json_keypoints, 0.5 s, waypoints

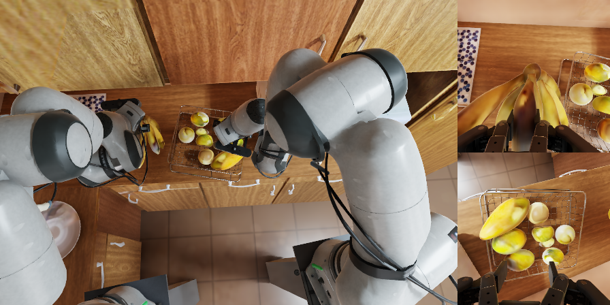R 507 -85 284, 28 21 -94, 36 88 30, 61. L 589 237 275, 38 -5 -92, -10 -100 1, 28. Camera 67 -4 1306, 34 -7 -94, -20 -98 0
{"right": {"points": [473.6, -110.3, 396.4, 492.5, -120.5, 271.6, 521.3, -49.3, 296.2]}, "left": {"points": [542.7, 243.0, 386.1, 586.2, 213.2, 275.7, 591.0, 261.3, 275.1]}}

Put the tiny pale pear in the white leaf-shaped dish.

{"right": {"points": [475.7, -107.8, 393.6, 495.3, -117.6, 269.0, 523.6, -46.5, 293.8]}, "left": {"points": [544.0, 244.6, 391.1, 588.5, 214.9, 280.9, 593.3, 263.0, 280.5]}}
